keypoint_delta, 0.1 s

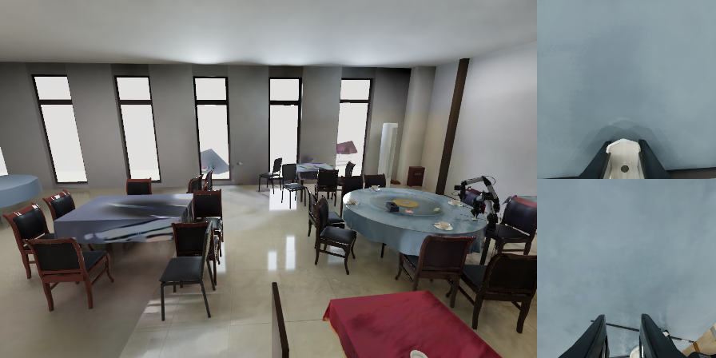R 2707 1176 3273, -6 96 -27, 93 -4 -35, 22. L 2694 1299 2999, 19 98 9, 64 -6 -76, 16. Camera 1235, 0 25 97, 100 0 0

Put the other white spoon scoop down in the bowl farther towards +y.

L500498499490501508511499484
